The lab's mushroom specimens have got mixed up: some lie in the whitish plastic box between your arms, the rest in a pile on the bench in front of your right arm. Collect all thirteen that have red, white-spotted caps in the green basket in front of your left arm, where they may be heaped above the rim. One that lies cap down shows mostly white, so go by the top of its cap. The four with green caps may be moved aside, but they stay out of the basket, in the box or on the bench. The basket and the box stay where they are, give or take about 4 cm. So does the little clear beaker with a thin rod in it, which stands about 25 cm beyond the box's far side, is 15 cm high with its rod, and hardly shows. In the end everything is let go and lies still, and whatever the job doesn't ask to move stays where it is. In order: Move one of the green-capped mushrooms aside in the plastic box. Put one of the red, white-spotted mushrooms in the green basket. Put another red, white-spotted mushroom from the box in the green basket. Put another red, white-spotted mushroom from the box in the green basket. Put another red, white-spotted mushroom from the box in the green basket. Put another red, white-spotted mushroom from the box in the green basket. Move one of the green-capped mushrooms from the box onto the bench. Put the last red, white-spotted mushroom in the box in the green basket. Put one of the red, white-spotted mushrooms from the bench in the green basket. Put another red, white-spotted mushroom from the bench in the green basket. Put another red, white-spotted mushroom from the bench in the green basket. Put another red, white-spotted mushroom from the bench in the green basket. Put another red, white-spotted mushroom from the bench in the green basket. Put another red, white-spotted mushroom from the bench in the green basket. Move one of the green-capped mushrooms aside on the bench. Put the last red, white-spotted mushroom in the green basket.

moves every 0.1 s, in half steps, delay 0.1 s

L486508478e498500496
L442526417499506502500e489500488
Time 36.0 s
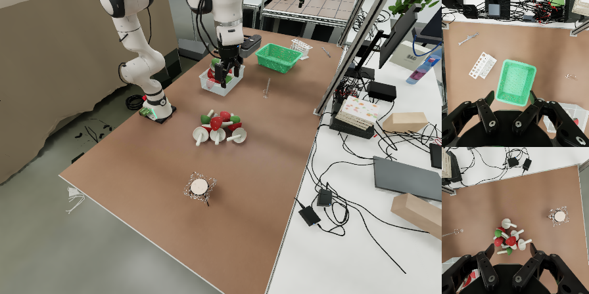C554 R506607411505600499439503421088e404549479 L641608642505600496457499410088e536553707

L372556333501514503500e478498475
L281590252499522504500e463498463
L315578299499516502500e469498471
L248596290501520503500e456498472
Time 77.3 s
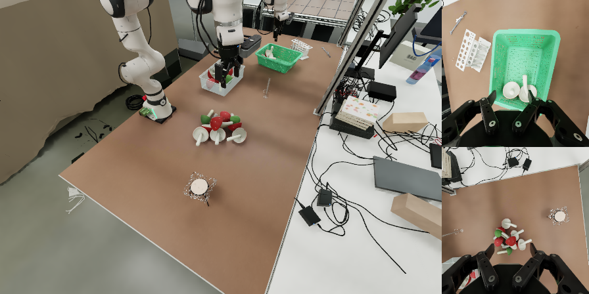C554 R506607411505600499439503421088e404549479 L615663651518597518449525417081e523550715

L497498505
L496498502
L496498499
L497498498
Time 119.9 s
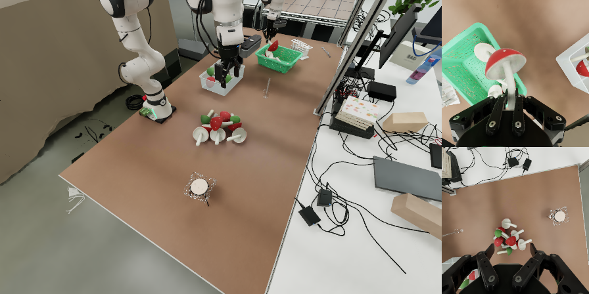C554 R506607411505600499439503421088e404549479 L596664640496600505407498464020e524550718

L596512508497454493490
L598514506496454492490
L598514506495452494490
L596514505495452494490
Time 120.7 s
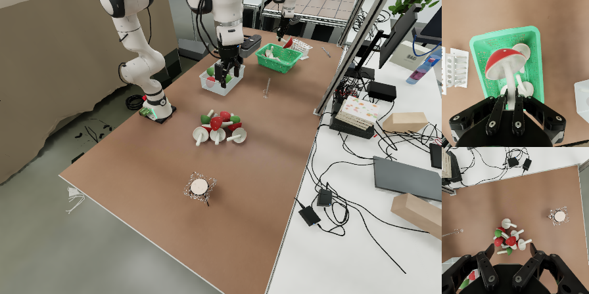C554 R506607411505600499439503421088e404549479 L622665650497600503429500430020e532552710

L588554499495450494490
L569574494496464495490
L557588491496476495490
L539600485498484496490
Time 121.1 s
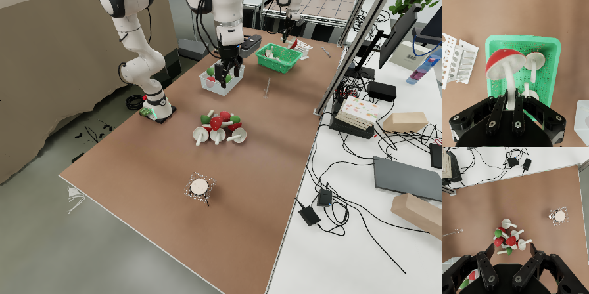C554 R506607411505600499439503421088e404549479 L632673653498600502441500419020e538554703

L527604482498490496490
L520606482496492495490
L515606481495496497490
L510606482495496497490
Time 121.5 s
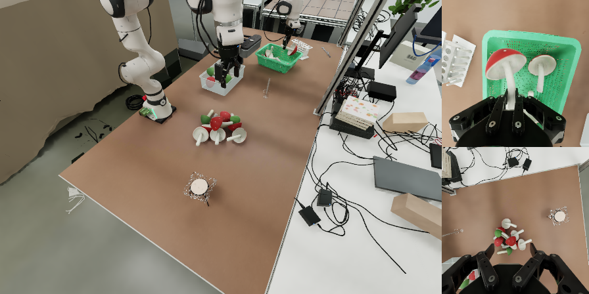C554 R506607411505600499439503421088e404549479 L635687652498600503444501417020e543558695

L507604486495498497490
L505592486495498497490
L503580488493498496490
L503566488493498496490
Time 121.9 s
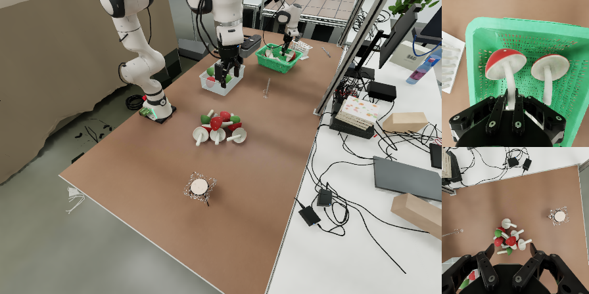C554 R506607411505600499439503421088e404549479 L635700652498600503444501417020e548563689

L502558489493496496490
L502542489493496496522
L502530489493496496522
L502518489493498496523
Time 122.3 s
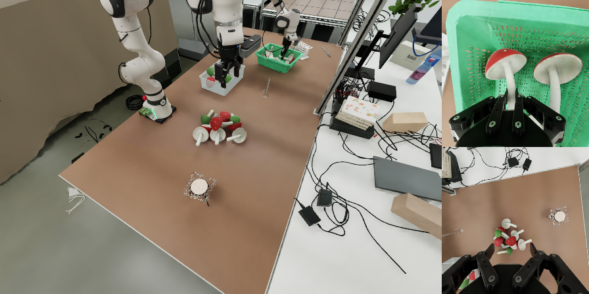C554 R506607411505600499439503421088e404549479 L635706652498600503444501417029e551565686

L502512489493498496513
L502488489493498496500
L501464488495496497500
L498432492495496497500
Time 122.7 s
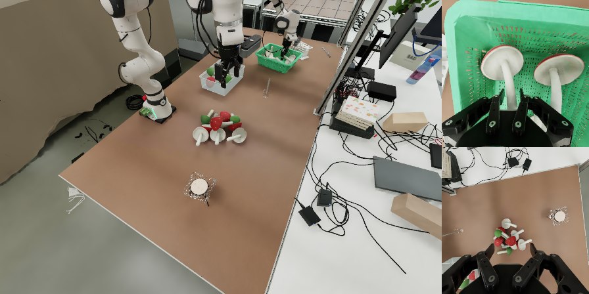C554 R506607411505600499439503421088e404549479 L636706651499600502444501417042e550565687

L497402493
L491370499
L486348503
L470346509498502503538
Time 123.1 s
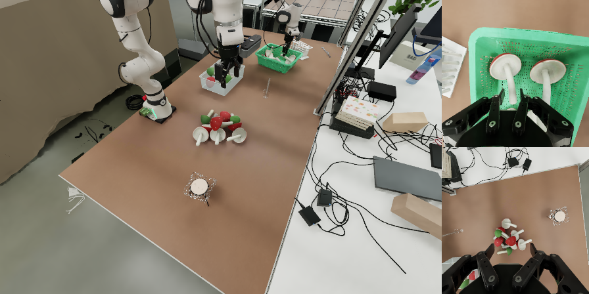C554 R506607411505600499439503421088e404549479 L637691650501600500443500418042e546560693

L458354515495508504538
L441376523492522504535
L430396528489532505526
L427422530488536507517
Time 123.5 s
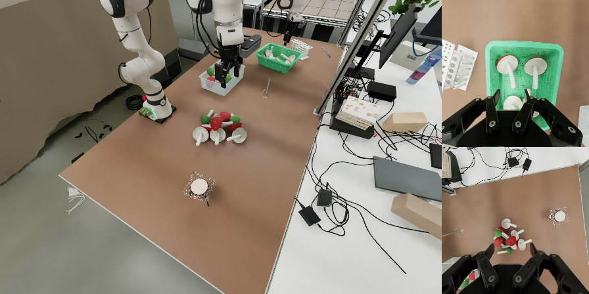C554 R506607411505600499439503421088e404549479 L634670651499600496436497423073e538554704

L429442529488534507508
L445466523492522504500
L460486516496512502500
L472498513499506502500
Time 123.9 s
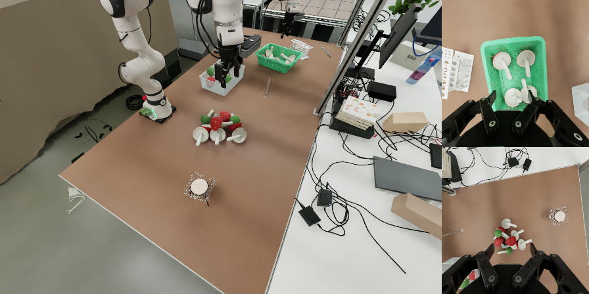C554 R506607411505600499439503421088e404549479 L628662654497600491427491433081e532551713

L479504510
L483504508
L486504507
L488500504
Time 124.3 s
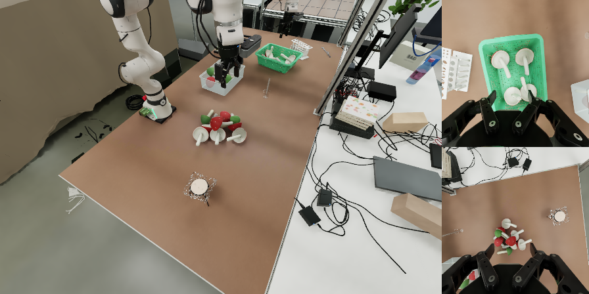C554 R506607411505600499439503421088e404549479 L626663655496600491426491434081e531551714

L491498503
L494498501
hold
hold
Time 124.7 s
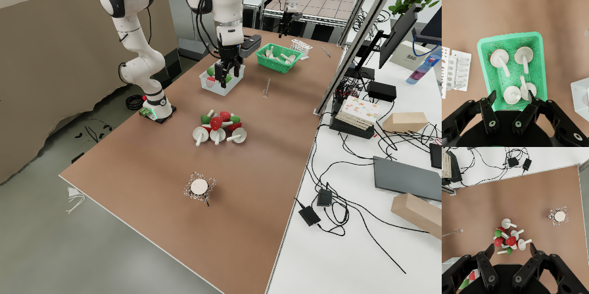C554 R506607411505600499439503421088e404549479 L625663655496600491425491434081e530551715

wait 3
L496502492500502500500e501500496
L476504471498510503500e498500496
L445510438492524504500e493498496
L404514403486542507500e486498495
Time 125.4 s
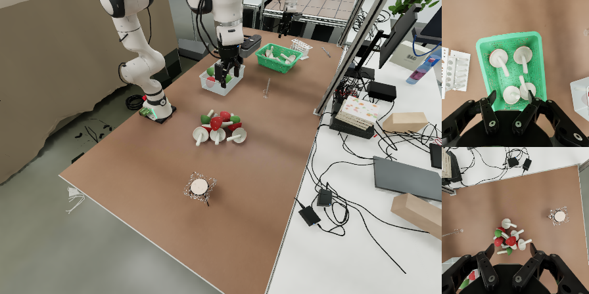C554 R506607411505600499439503421088e404549479 L622663653495599491423491437081e530551715

L364518373479556510500e479496498
L331518361473568511500e474496502
L303520359470576511500e469496506
L283520367466582511500e466496511
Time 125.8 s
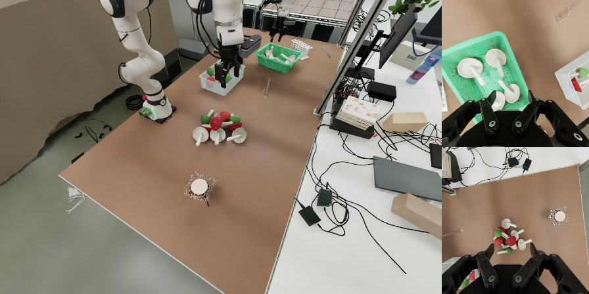C554 R506607411505600499439503421088e404549479 L599666633484598486408480465081e527550715

L270520380462586510500e464496514
L262522401460586509500e463496519
L264522424461584507500e463496523
L271522449462580506500e464496524
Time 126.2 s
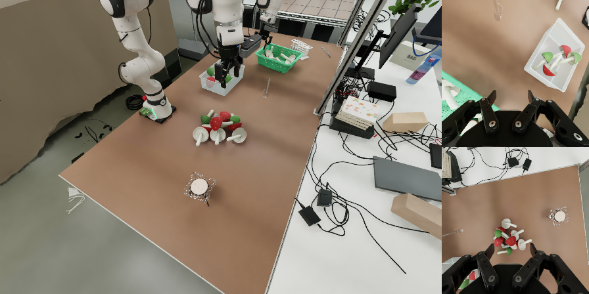C554 R506607411505600499439503421088e404549479 L561669616469593481405471512081e522550716

L286522470463576504500e465498527
L308520488466568504500e469498527
L336520500469558503500e472500527
L367518507473548501500e476500525
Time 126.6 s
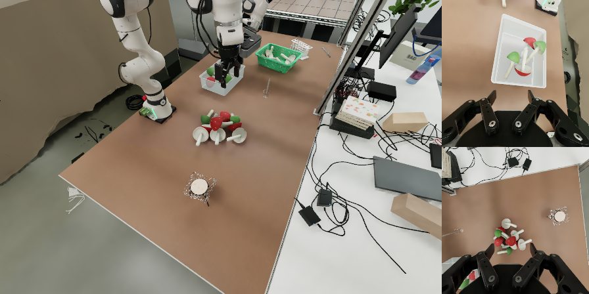C554 R506607411505600499439503421088e404549479 L528673613457589483419471551081e518549718

L402514509476536500500e481500521
L441510506481524499500e486500517
L473506501487512498500e490500510
L495502494489504498500
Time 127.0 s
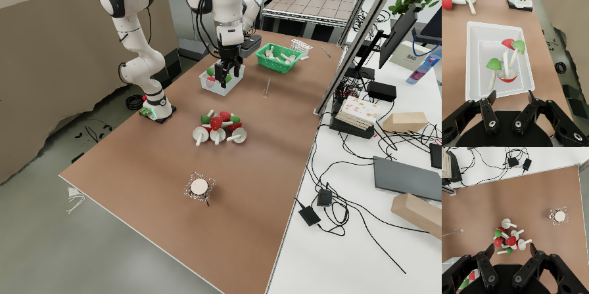C554 R506607411505600499439503421088e404549479 L515674616453587484429474566081e516549721

L502502489491500499500
L503502488491498499500
L503502488491498499500
L503502488494498498500
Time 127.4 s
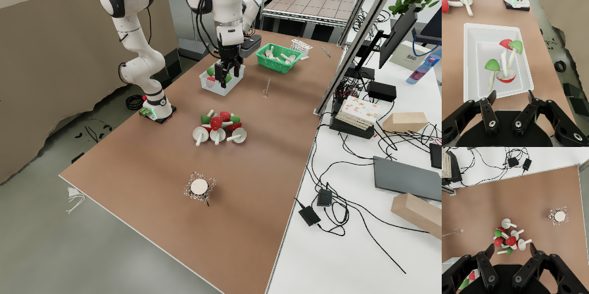C554 R506607411505600499439503421088e404549479 L515674616453587483430476567081e515549721

L501502491
L502502494
L502502497
L504502498
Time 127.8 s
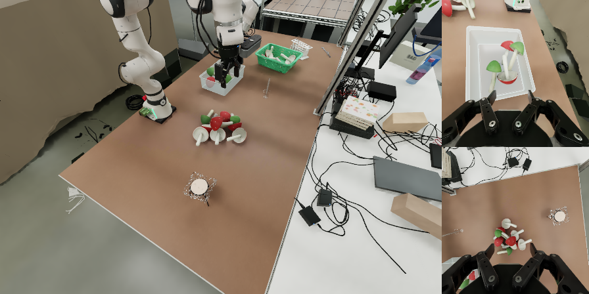C554 R506607411505600499439503421088e404549479 L515675615454587481429477567081e515549721

L503500499
hold
hold
hold
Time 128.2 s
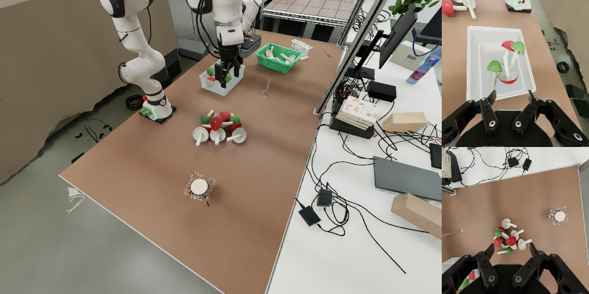C554 R506607411505600499439503421088e404549479 L515675615454587481429478567081e515549721

L492502487501504498500
L486506474501506498500
L474510449503512495500
L466514426506518495500
L460520410507522493500
L457526403511524491500
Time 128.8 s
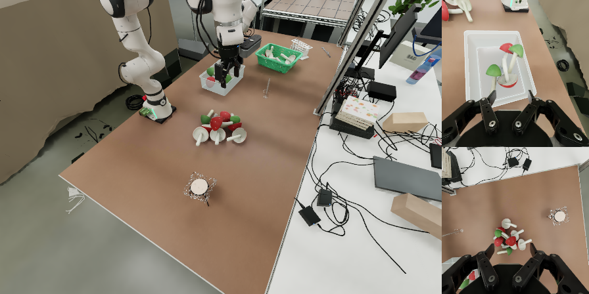C554 R506607411505600499439503421088e404549479 L510674609455588484434479572081e515550715

L459530400513522492476
L459530400513520492476
L460532403514520493479
L459532404516520491489
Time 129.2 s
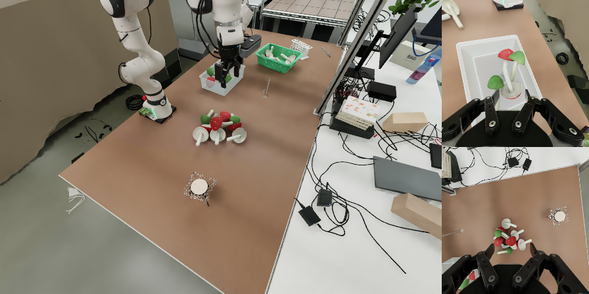C554 R506607411505600499439503421088e404549479 L504677596457590490442481579058e516552701

L461548418514516493500
L462564431513512495500
L470582455512506496500
L479594471511502498500
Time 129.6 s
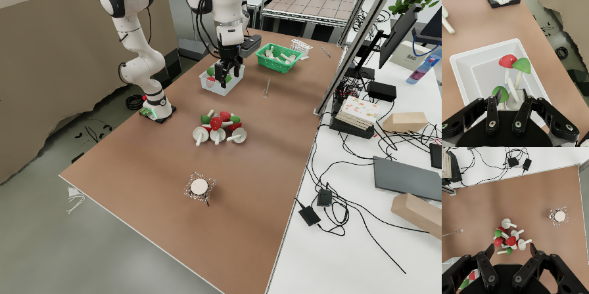C554 R506607411505600499439503421088e404549479 L497684587458591497448479583056e517556688

L485590480508500496500
L487580484505500496500
L481570485
L478562485
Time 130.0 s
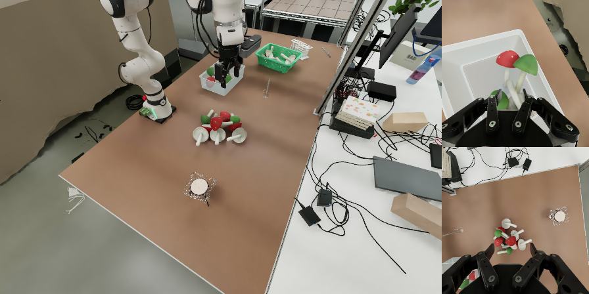C554 R506607411505600499439503421088e404549479 L495696586460592499448478583056e517560679

L477558484
L478554485
L486540485502500501460
L490528486500500500460
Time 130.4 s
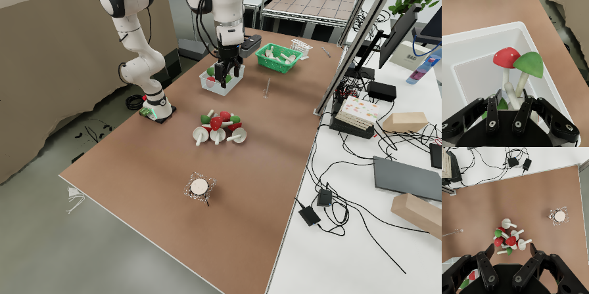C554 R506607411505600499439503421088e404549479 L492702586460592500448477582053e517562675

L496516485500500500460
L497510486500500500460
L497508486500500500467
L498508489500500500476
